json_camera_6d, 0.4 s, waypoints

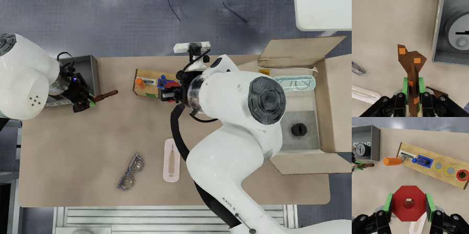R -7 -73 636, -41 -16 90, 91 -13 39, 56. L -293 -56 786, 19 28 94, -18 -93 31, 19. Camera 904, -1 -11 -99
{"right": {"position": [-0.007, -0.073, 0.636], "rotation": [-0.055, -0.977, -0.205, 0.910, -0.133, 0.393], "gripper": 0.056}, "left": {"position": [-0.293, -0.056, 0.786], "rotation": [-0.965, 0.229, 0.124, -0.181, -0.933, 0.311], "gripper": 0.019}}

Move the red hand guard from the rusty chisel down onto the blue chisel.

{"right": {"position": [-0.015, -0.086, 0.638], "rotation": [-0.138, -0.952, -0.272, 0.936, -0.215, 0.279], "gripper": 0.016}, "left": {"position": [-0.339, -0.083, 0.805], "rotation": [-0.979, 0.197, 0.052, -0.177, -0.948, 0.266], "gripper": 0.000}}
